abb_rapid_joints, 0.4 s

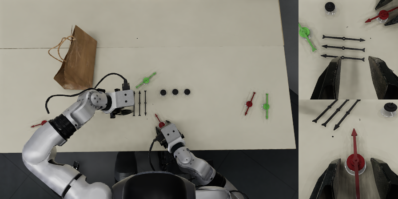R joints 4 -33 37 -44 35 43 -26, 203 -41 10, 70 40 -59, 49 -87 -1, 37. L joints -78 69 -74 -10 -52 31 -46, 269 71 84, 3 -59 -81, -100 -8 2, 33. Camera 149 7 860, 18 0 -98, -2 -100 0
T_ROB_R: MoveAbsJ [4.0,-33.1,37.0,-44.3,34.6,43.3,-26.0], vmax, fine, tool0;
T_ROB_R: g_MoveTo 37.0;
T_ROB_L: MoveAbsJ [-78.2,69.4,-73.8,-10.4,-51.6,31.1,-46.3], vmax, fine, tool0;
T_ROB_L: g_MoveTo 33.4;

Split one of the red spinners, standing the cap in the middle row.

T_ROB_R: MoveAbsJ [3.8,-33.2,36.7,-44.6,34.6,43.7,-25.4], vmax, fine, tool0;
T_ROB_R: g_MoveTo 0.0;
T_ROB_L: MoveAbsJ [-78.3,69.4,-73.8,-10.5,-51.6,31.2,-46.2], vmax, fine, tool0;
T_ROB_L: g_MoveTo 34.2;
